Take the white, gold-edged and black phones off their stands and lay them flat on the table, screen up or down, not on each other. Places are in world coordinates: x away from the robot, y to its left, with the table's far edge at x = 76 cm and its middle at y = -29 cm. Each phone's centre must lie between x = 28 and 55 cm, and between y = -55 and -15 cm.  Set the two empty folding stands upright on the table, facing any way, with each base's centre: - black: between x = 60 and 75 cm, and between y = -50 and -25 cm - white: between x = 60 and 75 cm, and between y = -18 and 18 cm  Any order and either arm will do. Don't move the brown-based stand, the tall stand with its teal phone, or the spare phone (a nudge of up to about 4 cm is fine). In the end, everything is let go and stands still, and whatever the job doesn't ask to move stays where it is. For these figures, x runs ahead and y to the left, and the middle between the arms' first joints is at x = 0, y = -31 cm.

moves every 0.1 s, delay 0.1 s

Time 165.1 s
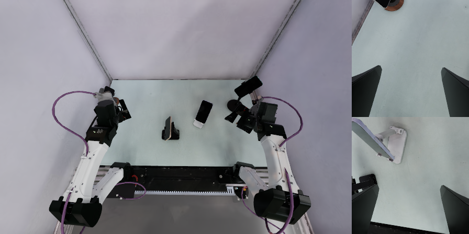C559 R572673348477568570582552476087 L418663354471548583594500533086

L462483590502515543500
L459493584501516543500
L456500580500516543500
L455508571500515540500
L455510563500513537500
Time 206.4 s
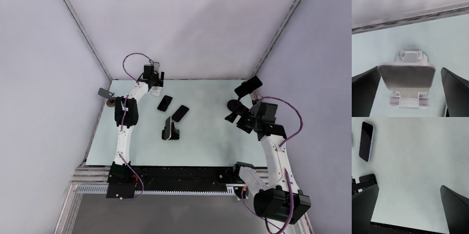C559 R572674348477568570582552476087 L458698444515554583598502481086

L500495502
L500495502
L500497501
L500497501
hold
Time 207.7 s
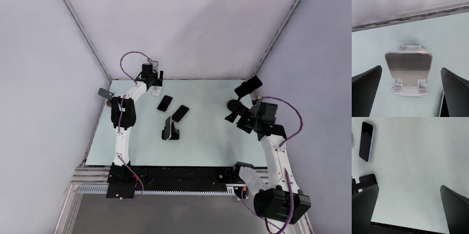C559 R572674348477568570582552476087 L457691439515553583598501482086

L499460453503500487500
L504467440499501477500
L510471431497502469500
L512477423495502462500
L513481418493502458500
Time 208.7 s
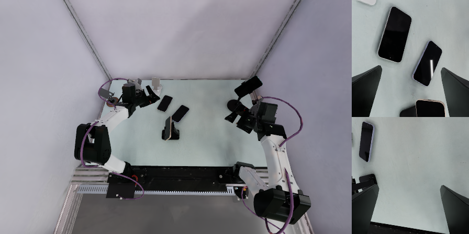C559 R572674348477568570582552476087 L462680384546547575578438491086

L521524429483505469500
L522526447486504477500
L522523460490504482500
L519511476497503488500
L518503486501503492500
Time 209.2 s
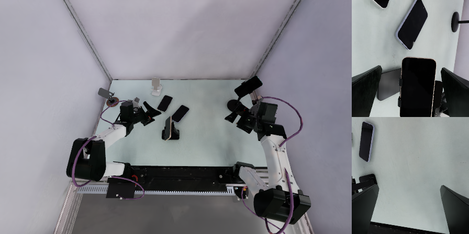C559 R572674348477568570582552476087 L467690362560545566556417506086

L513499492503503495500
L508500494503503497500
L504504493
L502507491
L502509490
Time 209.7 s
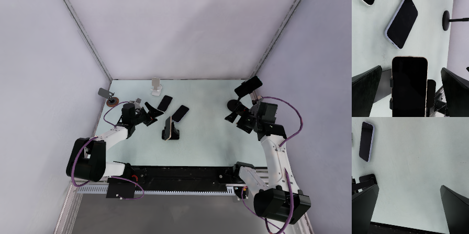C559 R572674348477568570582552476087 L471688362563539567551414502086

L502510490
L502508491
L502503494
L502500497
L501500498
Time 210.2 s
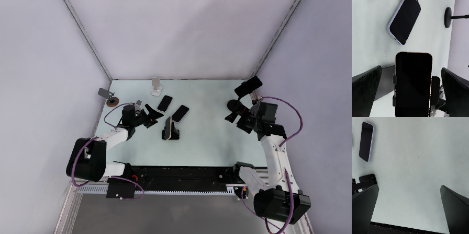C559 R572674348477568570582552476087 L471690360564540566551414503086

L501500499
hold
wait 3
L508504500
L516507500499500500500
L521511501
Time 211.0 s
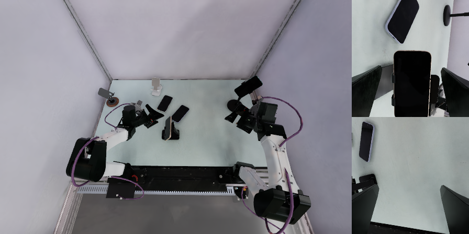C559 R572674348477568570582552476087 L473690359566539564551414501086

L519514504498498500500
L511512507498495501500
L506509508498494500500
L501504508499494500500
L499504508499495500500
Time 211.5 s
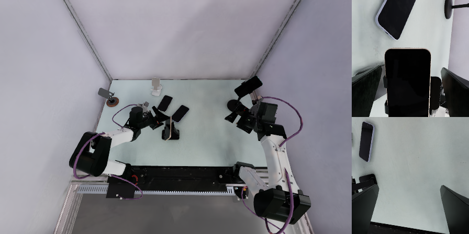C559 R572674348477568570582552476087 L480693358568540562551414500086

L497504507499495500500
L497504506499496501500
L497504505498496501500
L497505505498496501500
L502507504498496500500
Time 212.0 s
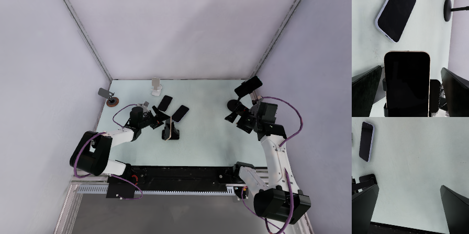C559 R572674348477568570582552476087 L480693359567539563551414500086

L507508503
L511507502
L511506501
L508504502
L505502502
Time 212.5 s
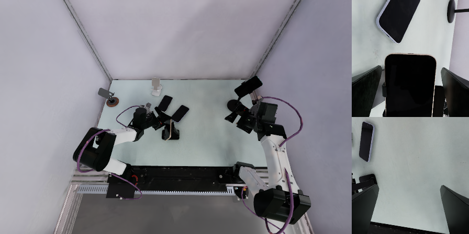C559 R572674348477568570582552476087 L484697359565541563551414503086

L502500503
L500499503
L499500503501499500466
L499500502500499500466
L499499502500500500475
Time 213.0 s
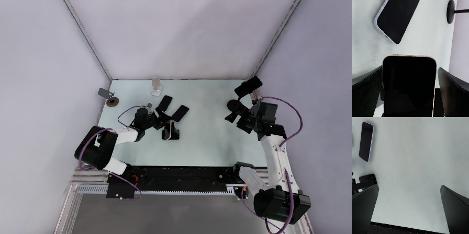C559 R572674348477568570582552476087 L485697359565541564551414503074

L499499501501500500480
L500497501501500500480
L501495502501500500480
L502491502
L504486501
L504478501
L504470501
L501461503
L500454505503501499490
